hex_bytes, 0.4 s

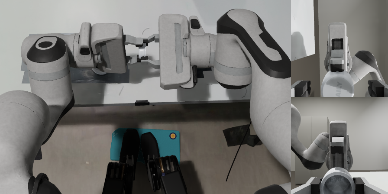R 0 853 466, -100 0 -1, -1 1 100, 39. L -16 851 465, 100 -1 -1, -1 -100 -1, 74. Camera 1127, 0 93 37, 100 0 0

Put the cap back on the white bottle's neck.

8008008008008008008F77FD8057E17D67CF81C31A
